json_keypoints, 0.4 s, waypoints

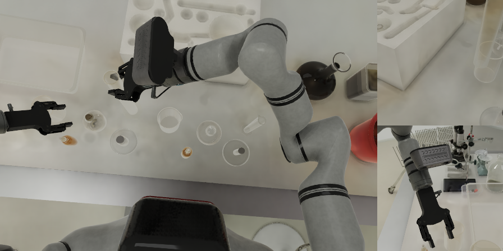R 333 159 350, -3 78 -62, 100 3 0, 30. L 282 340 185, 35 -60 -72, -86 -50 0, 49. Camera 154 12 854, 20 -4 -98, 9 -99 6
{"right": {"points": [336.0, 65.0, 425.0, 308.0, 158.1, 350.5, 357.9, 159.8, 350.4]}, "left": {"points": [240.0, 411.7, 271.3, 251.7, 322.2, 185.1, 311.3, 356.9, 184.8]}}

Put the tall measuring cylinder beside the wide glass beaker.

{"right": {"points": [340.7, 67.8, 357.3, 319.2, 162.0, 283.8, 355.3, 163.1, 283.6]}, "left": {"points": [240.2, 411.5, 271.4, 251.4, 321.8, 185.0, 312.2, 357.1, 184.8]}}
